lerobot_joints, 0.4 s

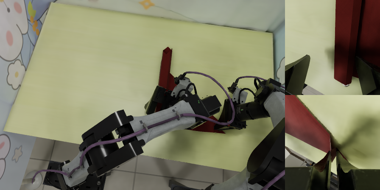R joints -20 115 71 -59 -25 -25, 269 -257 15, -4 47 -88, 3 -88 -47, 9. L joints -54 125 94 -64 -40 -50, 289 -24 47, 48 44 -76, 3 -87 -49, 87. Camera 88 -3 802, 30 6 -95, 18 -98 0
{"right_j1.pos": -20.4, "right_j2.pos": 115.0, "right_j3.pos": 71.1, "right_j4.pos": -59.2, "right_j5.pos": -25.2, "right_j6.pos": -25.4, "right_grip.pos": 11, "left_j1.pos": -53.9, "left_j2.pos": 124.8, "left_j3.pos": 93.6, "left_j4.pos": -64.3, "left_j5.pos": -40.5, "left_j6.pos": -50.2, "left_grip.pos": 100}

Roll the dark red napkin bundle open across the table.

{"right_j1.pos": -20.4, "right_j2.pos": 114.3, "right_j3.pos": 71.2, "right_j4.pos": -58.5, "right_j5.pos": -23.1, "right_j6.pos": -25.5, "right_grip.pos": 0, "left_j1.pos": -51.4, "left_j2.pos": 120.6, "left_j3.pos": 90.9, "left_j4.pos": -65.4, "left_j5.pos": -40.6, "left_j6.pos": -47.8, "left_grip.pos": 100}
